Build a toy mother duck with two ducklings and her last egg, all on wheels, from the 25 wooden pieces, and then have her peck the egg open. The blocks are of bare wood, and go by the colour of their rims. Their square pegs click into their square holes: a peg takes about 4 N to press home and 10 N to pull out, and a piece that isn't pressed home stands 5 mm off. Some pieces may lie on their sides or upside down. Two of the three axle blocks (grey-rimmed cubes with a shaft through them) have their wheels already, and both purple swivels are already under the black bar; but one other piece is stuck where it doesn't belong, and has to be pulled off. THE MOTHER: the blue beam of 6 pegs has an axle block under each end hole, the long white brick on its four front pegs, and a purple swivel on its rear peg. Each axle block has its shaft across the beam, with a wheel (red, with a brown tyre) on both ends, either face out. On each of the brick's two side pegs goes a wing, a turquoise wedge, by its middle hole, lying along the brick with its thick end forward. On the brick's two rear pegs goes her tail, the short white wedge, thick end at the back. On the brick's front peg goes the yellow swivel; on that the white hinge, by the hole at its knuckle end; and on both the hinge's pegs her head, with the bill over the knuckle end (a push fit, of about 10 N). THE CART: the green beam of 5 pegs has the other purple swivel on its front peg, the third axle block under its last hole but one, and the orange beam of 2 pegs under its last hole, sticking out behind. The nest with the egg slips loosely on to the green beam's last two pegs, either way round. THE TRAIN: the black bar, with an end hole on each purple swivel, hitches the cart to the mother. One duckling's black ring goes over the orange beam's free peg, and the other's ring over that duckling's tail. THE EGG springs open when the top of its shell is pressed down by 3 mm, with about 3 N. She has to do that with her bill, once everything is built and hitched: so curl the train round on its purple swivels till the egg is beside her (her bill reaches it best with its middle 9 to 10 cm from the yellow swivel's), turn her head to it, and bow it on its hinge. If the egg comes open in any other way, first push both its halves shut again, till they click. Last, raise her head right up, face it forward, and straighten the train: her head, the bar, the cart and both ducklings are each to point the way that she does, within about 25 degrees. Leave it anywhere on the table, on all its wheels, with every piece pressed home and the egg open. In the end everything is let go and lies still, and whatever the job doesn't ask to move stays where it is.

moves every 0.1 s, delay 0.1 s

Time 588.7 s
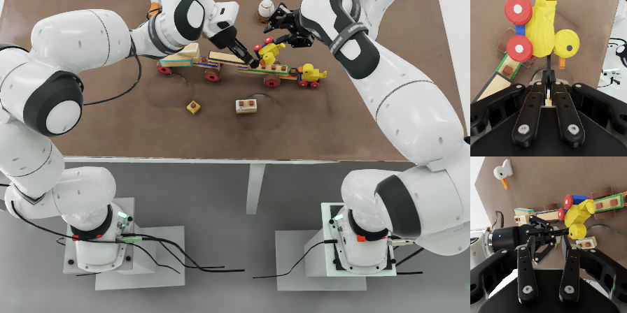C569 R524729425439575524568566468044e586660295 L515757422565574481534450420006e406664347

R482504507499507505500 L490469505495498488494
R487504508499506504500 L494470504496499489494
R490504508499505503500 L498470502497499489494
R491505509499504503500 L499470502497500489494
R491505509498504503500 L498471502498500489494
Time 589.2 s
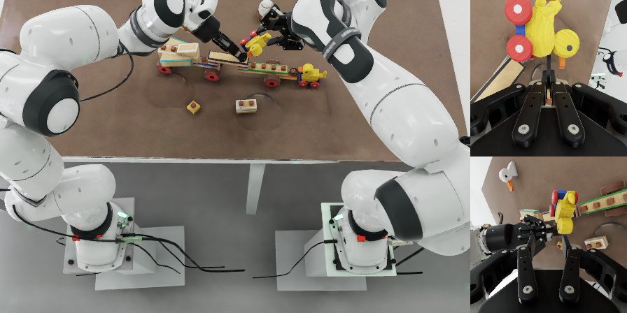C569 R520730425437573527565568465044e586660295 L507754426570568478536440428006e404663345

R491505509498503503500 L500471502499500489494
R491505509498503502500 L502472501499501489494
R492504509499503502500 L504472501500501490494
R492503509499503502500 L504472501500501490494
R492502509499503502500 L504471502500501490494
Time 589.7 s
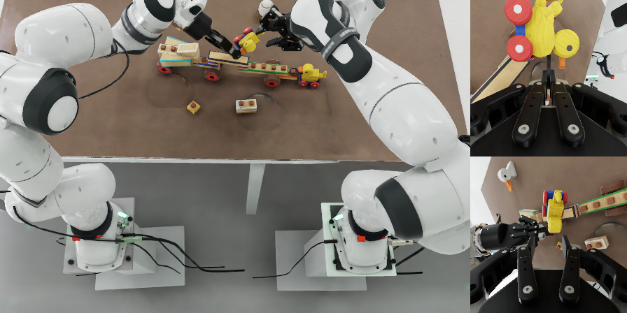C569 R519731425437573526564568464044e586660295 L503753427573564477536435433006e403663345

R493502509499503503500 L505472501501501490494
R493501508499503502500 L508473500502501491494
R495500506 L510473499502502491494
R496498505 L511474498503502491494
R497497503 L512474498503502491494
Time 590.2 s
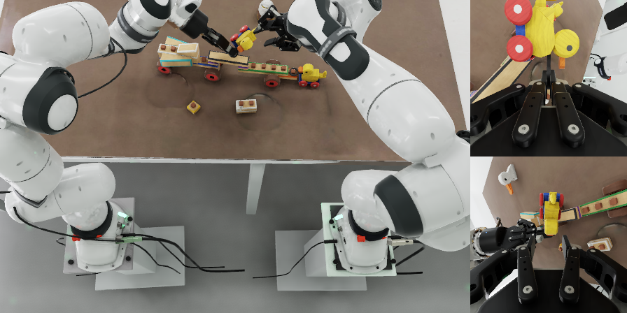C569 R518732427437573528562568462044e586660297 L501752428574563477536433435006e403663345

R499497502 L511474498503502492494
R500498500 L509478499503502493494
L507483500502502495494
L505490501501501497494
L504495502
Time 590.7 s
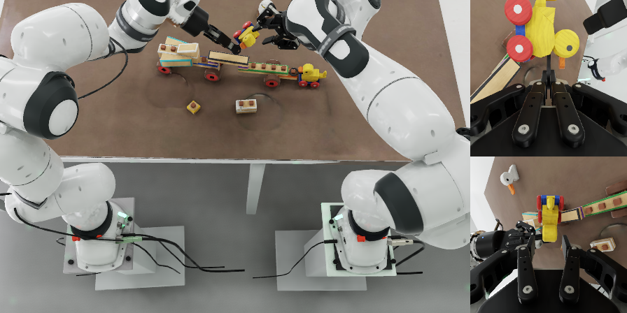C569 R517731428437572528562569462044e586660298 L503746427577559477531433432006e403662342

L503499502
L502501502
L502502501
L502502501
L502502501
L502502501
L502502501
L502502501
L502502501
L502501502
L501500502
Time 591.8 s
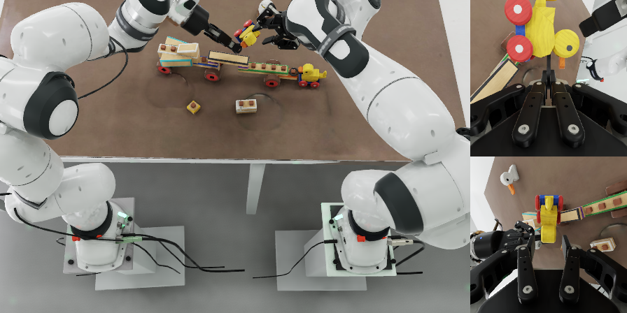C569 R517731428437572528562569462044e586660298 L504746427578558477530433433006e403662343

L501500502
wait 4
R499502500
R497504501499500500500
R493508502
R490511504498501500500
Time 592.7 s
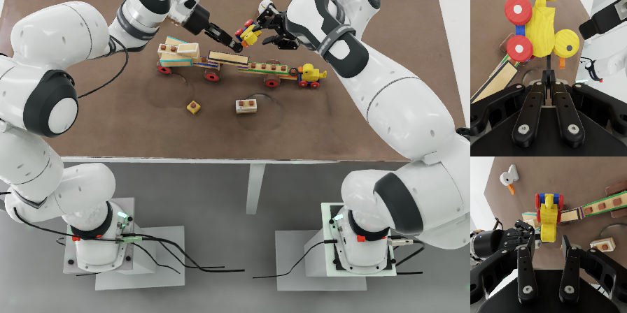C569 R517732428437572528562569462044e586660298 L504745428578557476529432433006e403663344

R490512506
R489513508
R490514510
R490514511
R490513511
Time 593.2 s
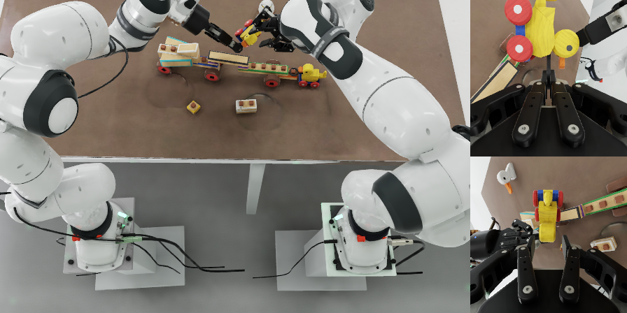C569 R515734427438573527563568461044e585660299 L504745428578557476529432433006e403663344

R490510510
R490509510
R489508510
R490507510
R491505509
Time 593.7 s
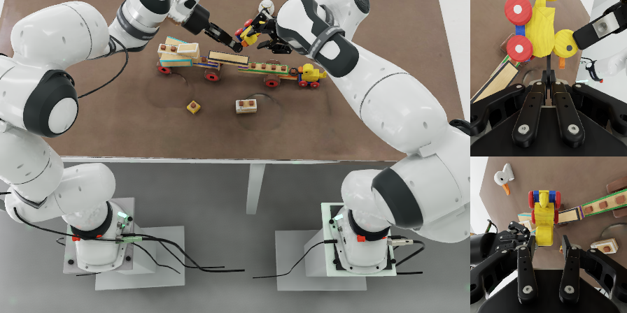C569 R514737428438574527562567460044e585659301 L504745428578557477530432433006e403663344

R492504509
R492503509
R492502509
R492502509
R492502508
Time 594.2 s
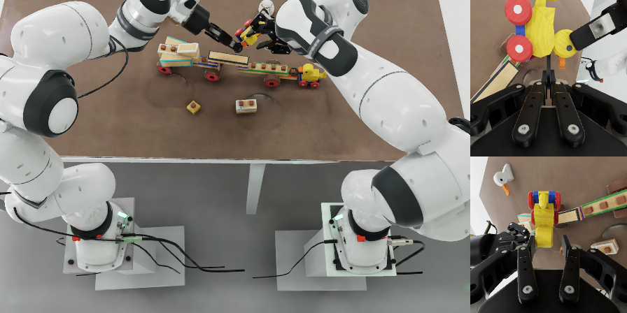C569 R513737429438574528562567460044e585659302 L504746428578558477530432433006e403663344

R493502506
R495501503500499501460
R498500501501499501460
R500499499501500500460
R501498498501500500470
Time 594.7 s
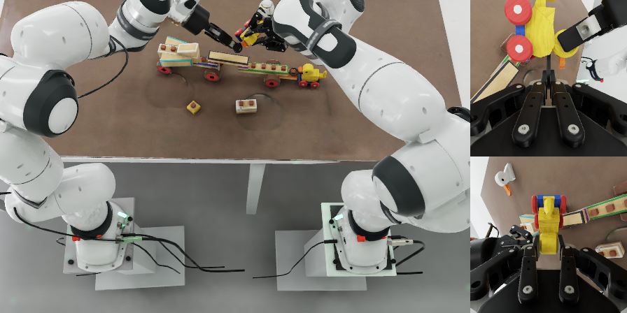C569 R511738431437573527561568460029e585658306 L504746428578558477530433432006e403663344

R502498497501500500473
R502498497500500500473
R502498497500500500473
R502498497
R502498497
R501498497
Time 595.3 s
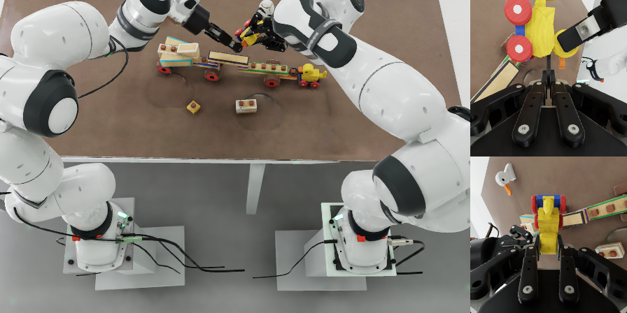C569 R511738431437573527561568460027e586658306 L504746428578558477530433432006e403663343

R501498498
R501498498
R501498498
R501498498
R501498498
R501498498
R501498498
R501498498
R501499498
hold
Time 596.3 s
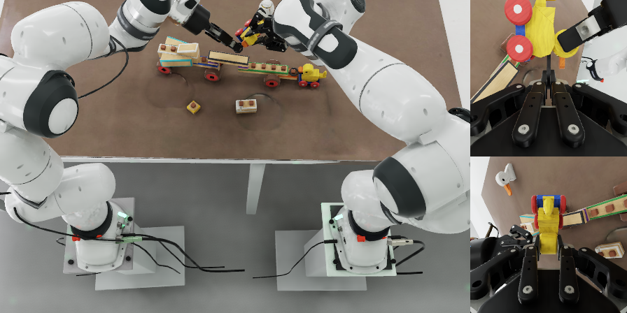C569 R512738431437573527561568460027e586658305 L504745428578558477530433432006e403663343

L498501500
L498501501
L498501501
L498501501500500500524
L498501501500500500524
L498501501500500500524
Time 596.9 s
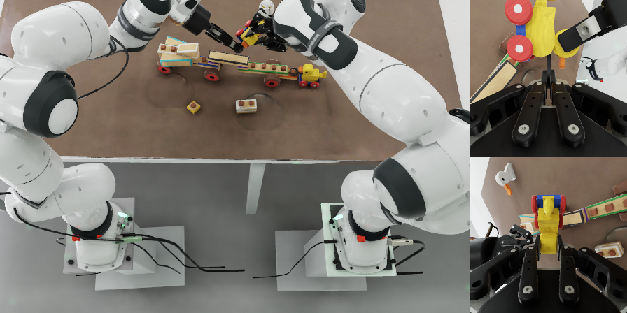C569 R512738430437573527561568460027e586658305 L504745427578558476530432433012e403663343

L498501501500500499511
R501504503
R501506503
R501506503
R501505503
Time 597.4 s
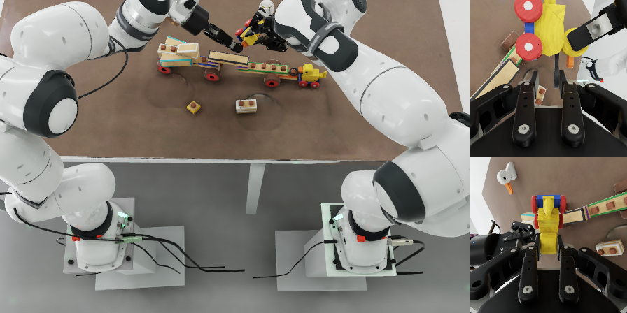C569 R512737429437572527561568460027e586659304 L504746428578558477530432433030e403663343

R500504504
R499503504
R499502504
R499502504 L498497501
R499501504 L496495502
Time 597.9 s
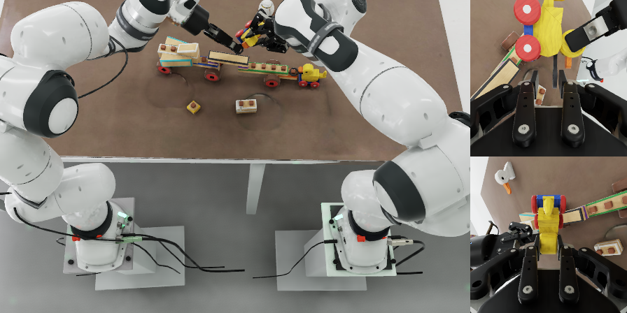C569 R512738429437573527561568460027e586659304 L504746428578558477530432433030e403663343

R499500504 L489489503
R498499503 L484485504
R498498502 L484484504
R498497502 L485484503
R498498501 L487485502
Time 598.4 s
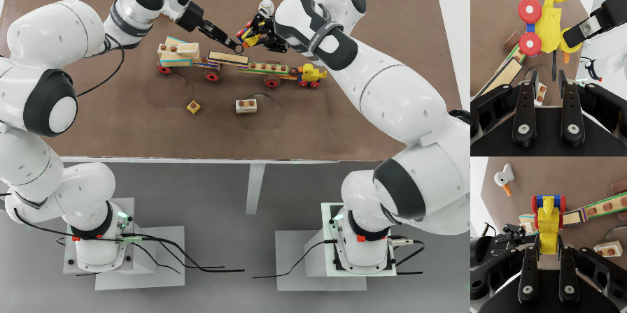C569 R512738430437573527561568459027e586658305 L500744429579557476530432433030e403662343

R498499501 L489486500
L489487500
L490488500
L492491499
L492491499
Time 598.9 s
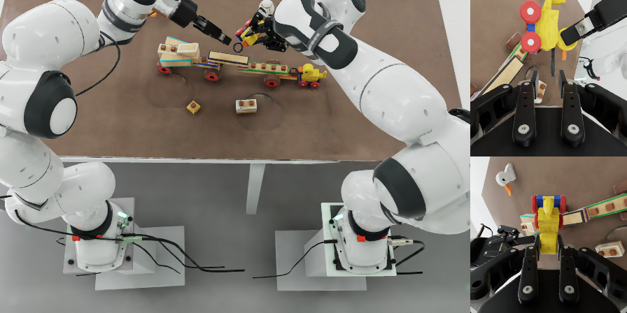C569 R512738430437572527561568460027e586658305 L496741430579557477529432433030e402662341

L492491499
L492491500
L494493499
L495494499
L497495498
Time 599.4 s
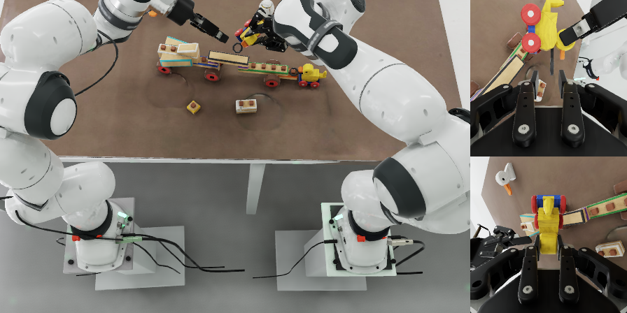C569 R511738430437573527561568460027e586658305 L495739431579556477529431433030e402662340

L497496498
L497496498
L497496498
L497496498
L497498499
L498499499
L498501499
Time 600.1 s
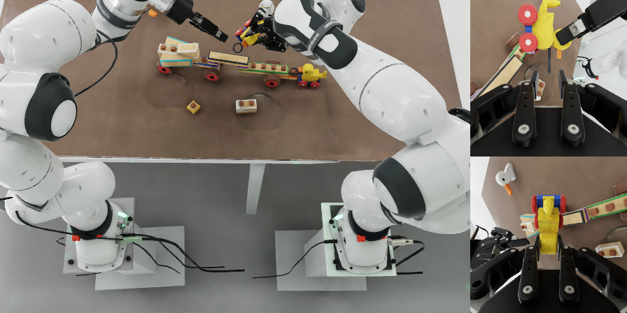C569 R511738430437573527561568460027e586658305 L494738431579557477529432433030e403662340

L499502500
L500502500
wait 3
R506501499499502500490
R511502499498503500490
R524505498493507500490
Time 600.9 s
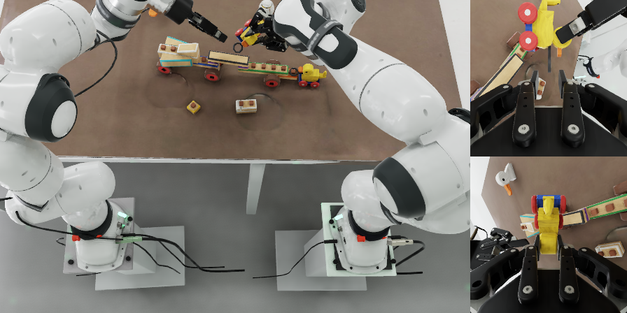C569 R512738431437573527561568460027e586658305 L494738431578557477529432432030e403661339

R536509496489511500490
R547511492486513500490
R552511489484515501490
R548508486485514501490
R548507483485514501490
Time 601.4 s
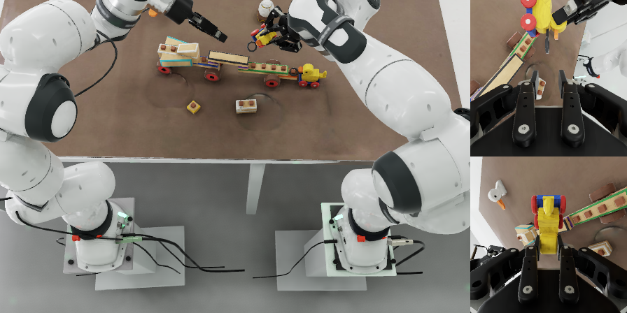C569 R524742433439575526554563445027e586658306 L494738431578557477529432432030e403661339

R549506482485514500490
R545505482486513500490
R546505482486514500490
R547505482485515501490
R543505482486514501490
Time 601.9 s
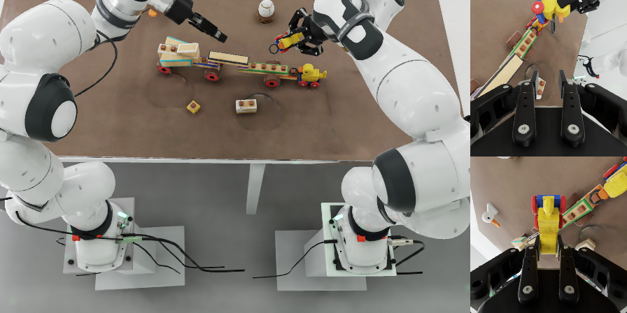C569 R540745432443579523544553427027e586658304 L494738430578557476529432433030e403661339

R545504482486514501490
R546503482485515501490
R542502483486513501490
R543501483486514501490
R544501483485514501490
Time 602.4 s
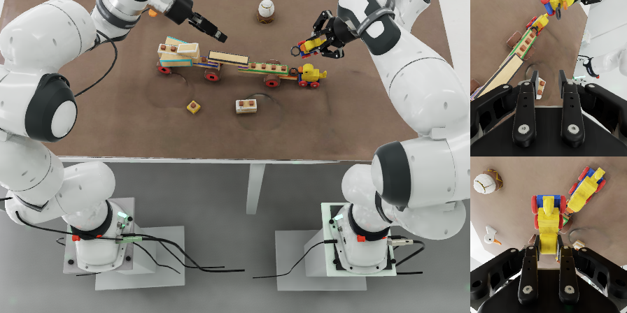C569 R557747431445581519530540414027e586658305 L494738430578557476530432433030e403661339

R540500484486513501490
R541501485486514501490
R541502487485514501490
R537503488486513501490
R538506490485513502490
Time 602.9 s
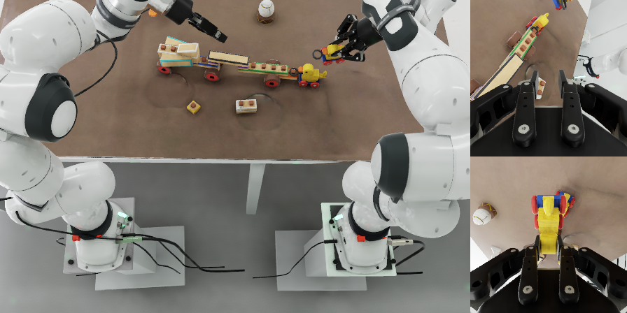C569 R573749428448584515515526405027e587658306 L494738430578557476529432433030e403662339

R539510492485513503490
R537513493485513503490
R535518495484513503490
R533522496484513503490
R519524497486510503490
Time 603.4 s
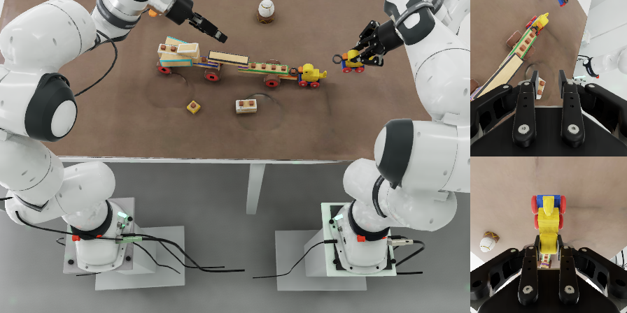C569 R589754426450586512498512401027e588657310 L494738430578557476529432433030e403662339

R507525498489507503490
R492524498492504503490
R485521499495503501490
R482518501497502501490
R483512500498502501490
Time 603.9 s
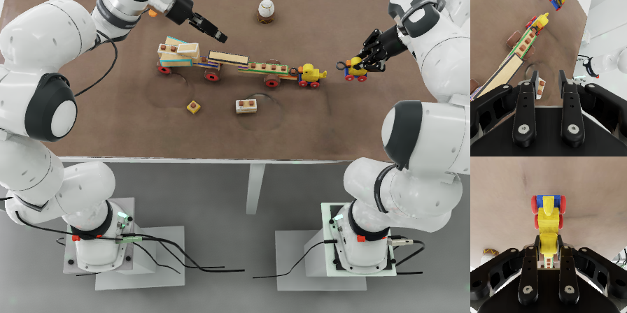C569 R591762426449586506492503400027e592657317 L494738430578557476529432433030e403662339

R483511499498502501490
R485510498499503501490
R485511498499503502490
R484511497499503502490
R485510497499503502490
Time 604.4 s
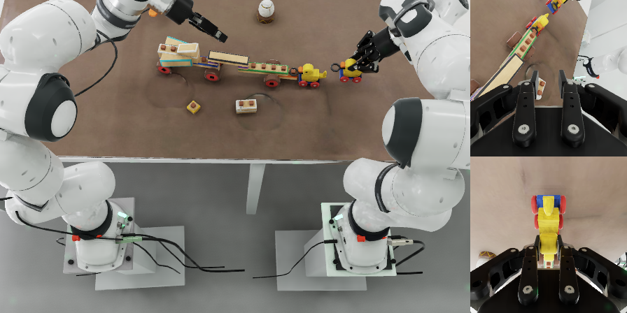C569 R588765426450586505493502400027e592657319 L494738431578557476529432433030e403662339

R485510498499503502490
R485510498499504502490
R486508498499504503490
R488506498499503503490
R490504498499503503490
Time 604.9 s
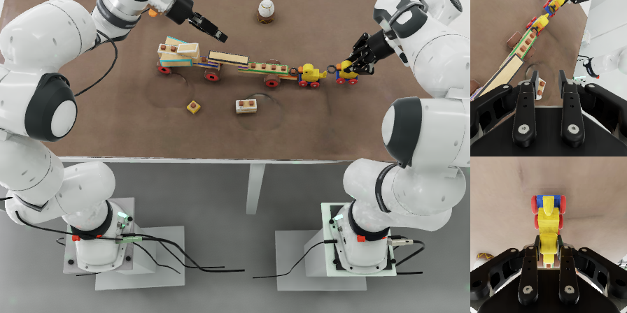C569 R586768426450586505493502400027e592657320 L494738431579557476529432433030e403662340

R491503498499503502490
R492503498499503502490
R492502498499503502490
R493503498500503502490
R495502498
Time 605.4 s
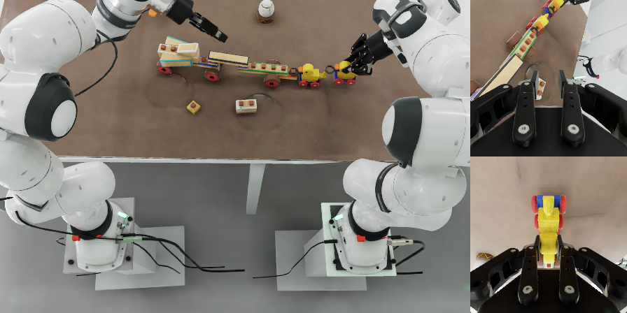C569 R585768426449586505491501400027e592657320 L494738431579557476529432433030e403662340

R498501498
R501499498
R502498499
R502497499
R500497499
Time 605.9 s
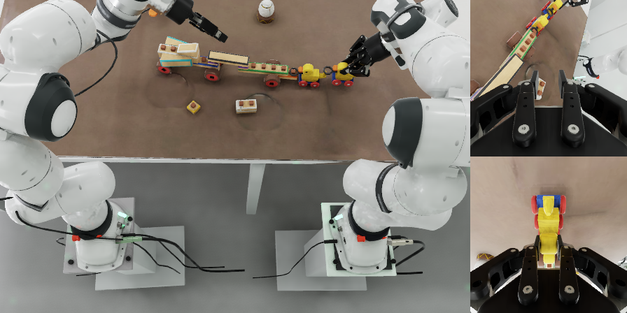C569 R584769426448585506489501401027e593657320 L494738431579557476529432433030e403662340

R499498499
R499498499
R500498499
R500498499
R500498499
R500498499
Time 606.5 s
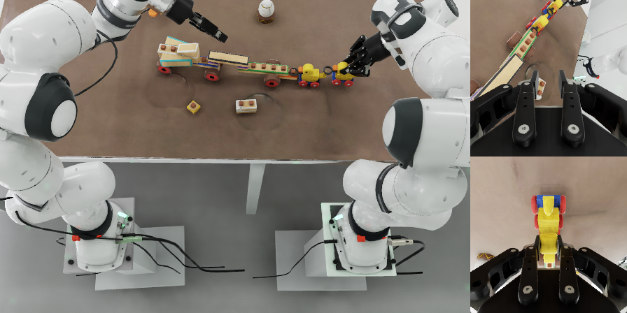C569 R584769426448585506489501401027e593657320 L494738431578557476529432433030e403662340

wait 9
R498500500
R497500500
R497500500
R496500500
R496500500
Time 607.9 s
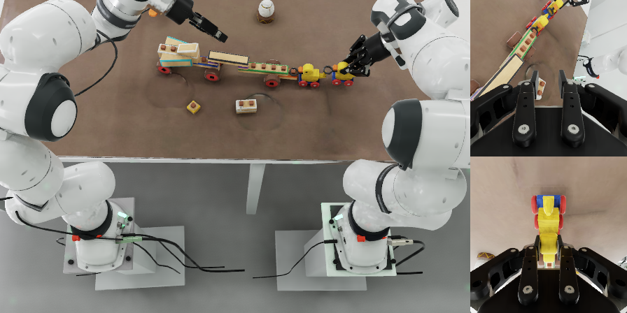C569 R583769426448585507489501401027e592657319 L494738431578557476529432433030e403662340

R495500500
R495500500
R496501500
R497502500
R498502500
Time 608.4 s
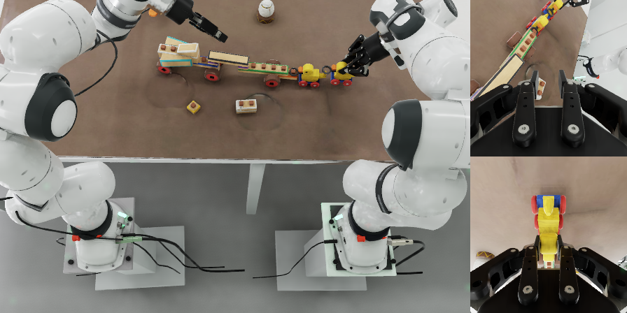C569 R582768426448585506490501401027e592657319 L494738431578557476529432433030e403662340

R498502500
R498502501
R499502501
R499502501
R500502501
R501502502
R501501502
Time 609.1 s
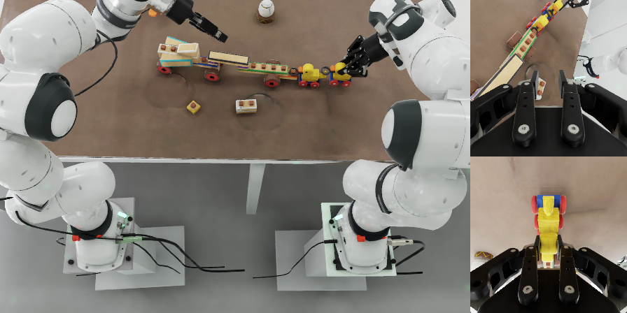C569 R582769426448585506490501400027e592657319 L494738431578557476529432433030e403662340

R501501502
hold
R500502501
hold
R500502500
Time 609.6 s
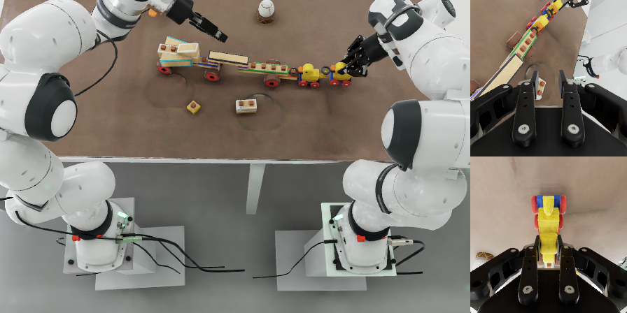C569 R582769426448585507489501401027e592657319 L494738431578557476529432433030e403662340

R500502500
hold
R500502501
R500502501
R500502501
R500503501
R500503501
R500503501
R500503501
R500504501
R500505501
R500507501
R500508501
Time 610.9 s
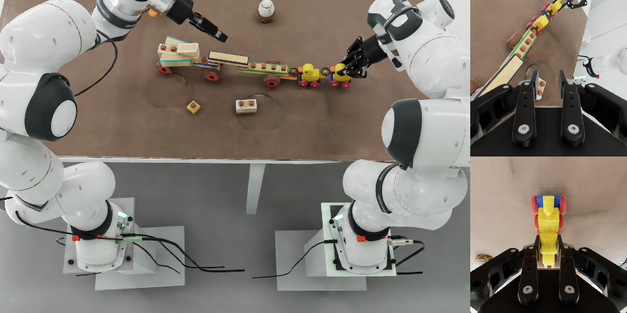C569 R582771426448585507489501401027e592657320 L494738431578557476529432433030e403662340

R500509501
R500509500
R500509500
R500509500
R500506500
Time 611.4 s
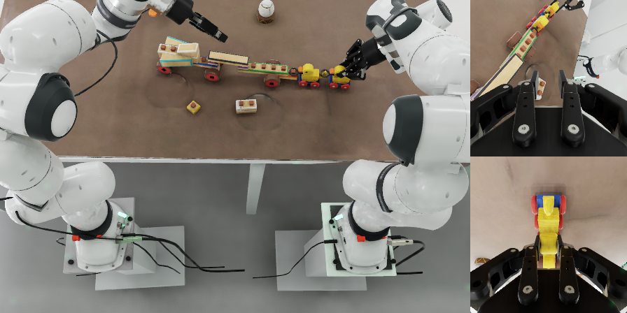C569 R582774426448585506488500401027e593657321 L494738431578557476529432433030e403662340

R499504500
hold
hold
hold
hold
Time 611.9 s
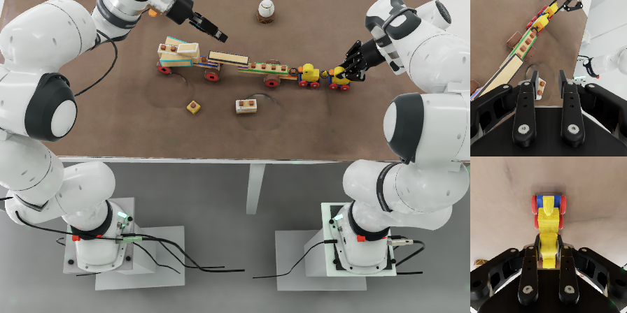C569 R582775426448585506488500401027e593657322 L494738431578557476529432433030e403662340

R499500500501498500524 L499501500501500502470
R500500500500499500524 L498502501502500504470
R502497500500499500524 L497505502504501510473
R504494500500500500519 L496506503505501514489
R510485499500500500508 L495507504506501519500
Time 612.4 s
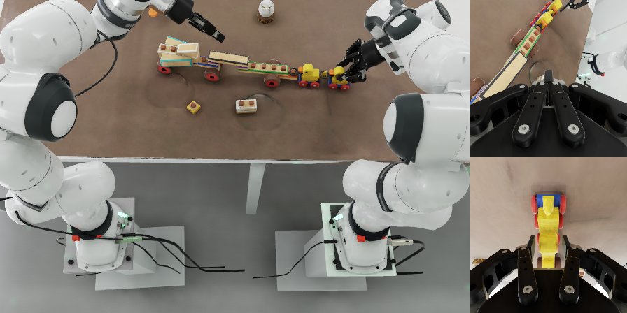C569 R582775426448585506490501401047e593657322 L493740431575562477532436430000e403662339

R515475499 L494508505507501521500
R519465500 L493509505507501523500
R521458500 L493509506507501523500
R513460507498498499536 L493510506508501523500
R504466515498498498536 L493510507508501523500
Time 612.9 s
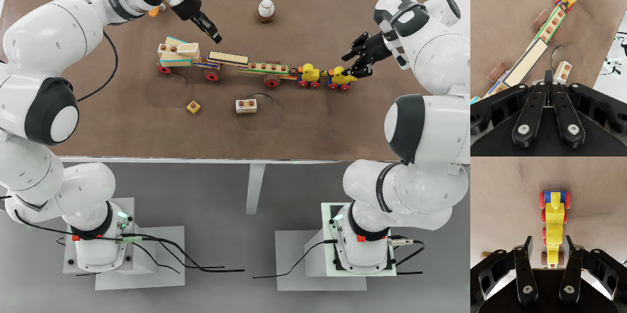C569 R585768428447584509489503401051e594657321 L490744433553583483546455423000e404662339

R492477523497498497535 L495511507507501521500
R484487529496498497524 L496510506505501519500
R479495532495498497513 L497510506504500516500
R477501537494498498500 L497510506503500515500
R478503541495499497500 L496510505503500515500
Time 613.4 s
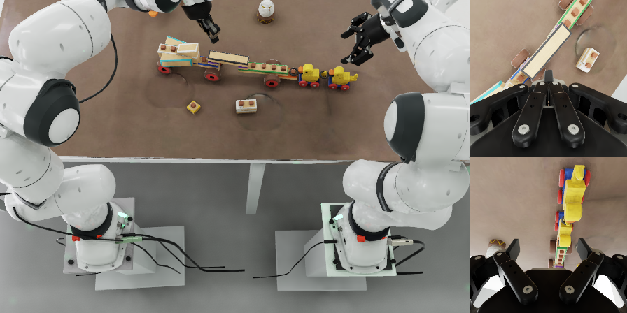C569 R580760437447584509491505401087e594657324 L487747435528596492553478418000e406662340

R480504543496499497500 L496510504503501515500
R479503544496499497500 L496511502502501514500
R478502545496499497500 L495511501502500514500
R479502544497499497500 L494512500501500513500
R478502545497500497500 L494512499500500511500
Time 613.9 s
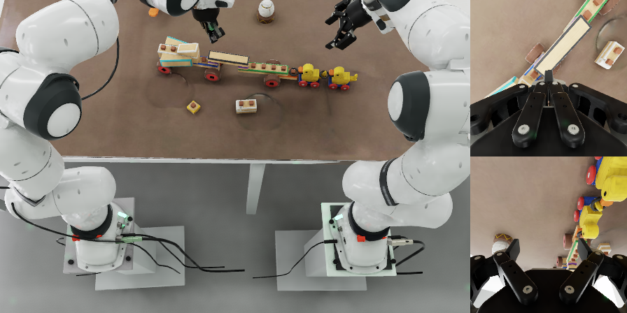C569 R569761451447584506493503400087e598659337 L486751438510599500554494416000e406664345

R478502546497500497500 L495513499499499509500
R479502545497500497500 L495513499499499507500
R478502546497500497500 L495512498498499505500
R478502547498499497500 L495510497498499504500
R478502547498500497500 L495509497498498503500
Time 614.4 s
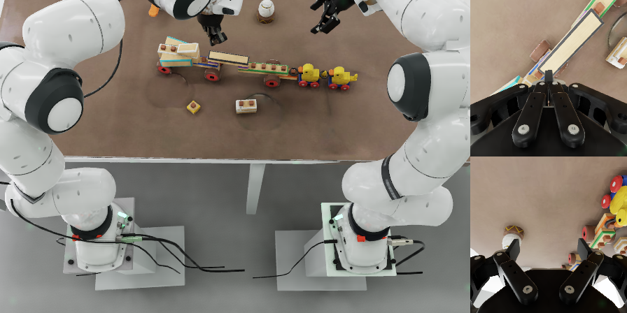C569 R559761465447585505494502400087e600664350 L485755439502600502554500416000e407665348

R478502547498500497500 L495506497498498503500
R478502547498500497500 L496504497499498502500
R480502545498500497500 L496503497499498502500
R487502536498500497500 L496502497499498502500
R490502531497500497500 L496502497499498502500
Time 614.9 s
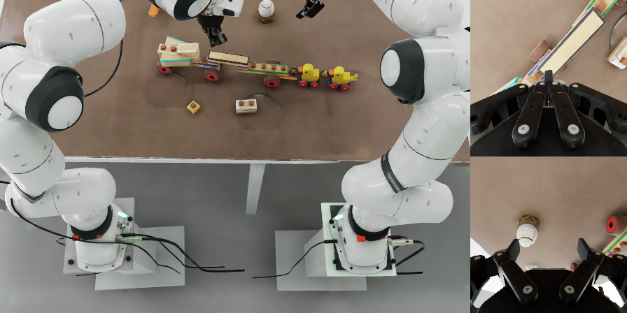C569 R549761479447585505495503400087e600671362 L485756439502600502554500416000e407665349

R494502526497500497500 L496502497
R496501522497500497500 L496502497
R497501519497500496500 L496502497
R499501516497500496500 L496502498
R501501513497500496500 L497502499
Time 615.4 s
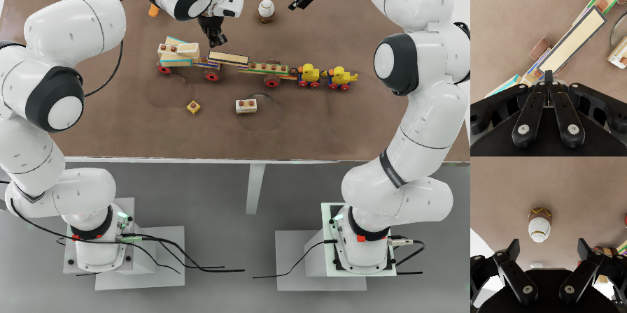C569 R543761488447584505496503400087e600677370 L485756438500600501555501417000e407665349

R502501512497500496500 L498501500
R503502511497501496500
R504502511497501496500
R504502510497501496500
R506502508497500495500
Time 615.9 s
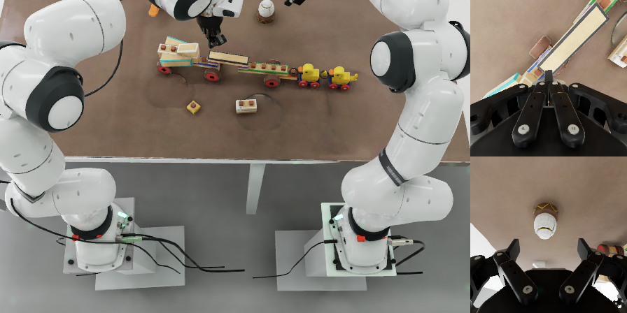C569 R540761491446584505496503400087e599679373 L484757438500600501555501417000e407665349

R507502506497500495500
R509502504497501495500
R509503503497501495500
R510503502497501495500
R508502502497501496500
